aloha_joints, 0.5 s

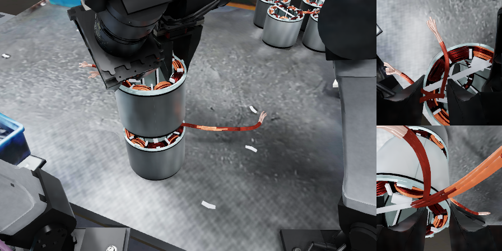R joints 51 115 121 -91 -1 15, 213 53 202, 4 7 -100, 59 -81 -4, 25. L joints -57 69 69 -87 -45 -90, 179 129 210, 61 35 -71, 54 -84 5, 26. Camera -161 37 456, 70 -2 -71, 0 -100 2
[-0.988, 1.204, 1.208, -1.516, -0.779, -1.562, 0.30, 0.894, 2.005, 2.112, -1.596, -0.015, 0.267, 0.29]

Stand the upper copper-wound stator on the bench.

[-0.974, 1.207, 1.284, -1.511, -0.901, -1.532, 0.00, 0.837, 1.930, 2.138, -1.612, 0.021, 0.259, 0.00]
